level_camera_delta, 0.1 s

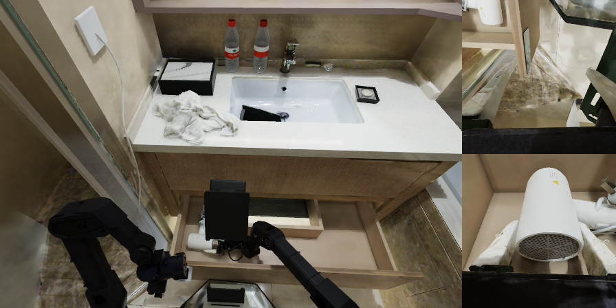R -130 1134 373, -96 26 12, 12 -2 99, 71. L -233 854 172, 0 99 13, -5 13 -99, 101. Camera 1205, -1 77 64, 100 1 0

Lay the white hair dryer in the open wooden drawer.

R497504487497497500460 L500500500500500500500
